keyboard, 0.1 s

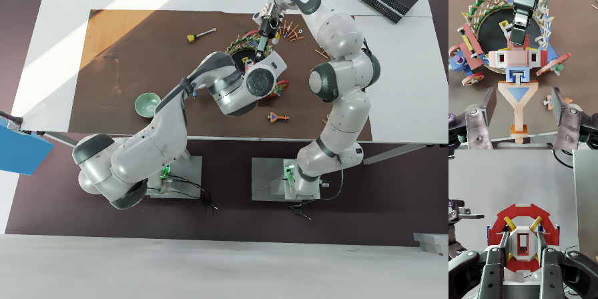R 137 840 596, -32 34 -88, 9 94 33, 35. L 130 791 500, 12 82 56, 99 -6 -12, 65. Camera 1142, 0 97 25, 100 0 0

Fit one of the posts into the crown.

R> x35
